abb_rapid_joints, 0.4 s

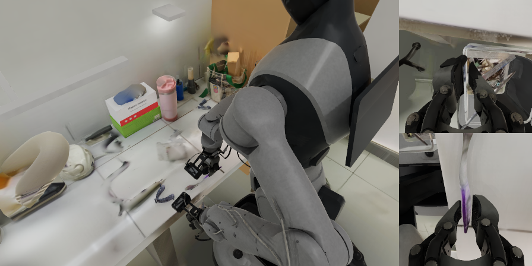R joints -35 -99 -6 -77 -35 5 76, 176 178 15, -12 16 -98, 99 -5 -13, 14. L joints 151 -71 -98 -115 60 0 -12, 98 339 -34, 56 -2 -83, 12 -99 11, 2. Camera -205 595 893, 49 -46 -74, -69 -72 0
T_ROB_R: MoveAbsJ [-35.0,-99.1,-5.8,-77.2,-35.0,5.0,75.7], vmax, fine, tool0;
T_ROB_R: g_MoveTo 14.4;
T_ROB_L: MoveAbsJ [151.0,-71.4,-97.8,-115.1,60.3,0.1,-12.1], vmax, fine, tool0;
T_ROB_L: g_MoveTo 1.8;

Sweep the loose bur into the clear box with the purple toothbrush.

T_ROB_R: MoveAbsJ [-36.0,-103.5,-10.0,-77.2,-34.2,8.6,75.2], vmax, fine, tool0;
T_ROB_R: g_MoveTo 0.0;
T_ROB_L: MoveAbsJ [151.0,-71.4,-97.8,-115.1,60.3,0.1,-12.2], vmax, fine, tool0;
T_ROB_L: g_MoveTo 0.0;
